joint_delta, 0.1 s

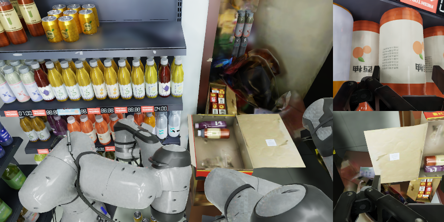R joints -13 -52 -41 -161 -15 137 -42, 289 -540 403, 47 2 -88, -4 100 0, 89. L joints -99 83 52 -150 -8 198 -106, 485 241 88, 70 51 -51, -60 80 -1, 79. Camera -314 -95 1022, 73 12 -68, 17 -99 0

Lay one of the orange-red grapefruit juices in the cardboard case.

L512511511506511525516501
